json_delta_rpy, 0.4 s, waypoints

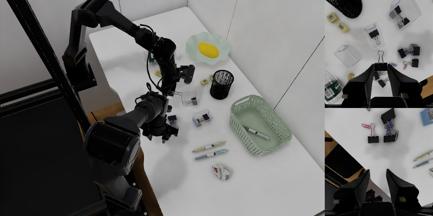R 176 -144 76, 0 -1 -100, 80 -60 0, 42. L 309 21 91, 13 -4 -99, -63 -78 -5, 32. Camera 38 -514 883, 21 50 -84, 92 -40 -1

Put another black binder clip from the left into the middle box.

{"right": {"position": {"x": 1.3, "y": 2.3, "z": -0.3}, "grip": 0.41}, "left": {"position": {"x": 48.2, "y": -19.7, "z": -6.6}, "rotation": {"roll": -4.7, "pitch": 2.6, "yaw": 17.9}, "grip": 0.21}}
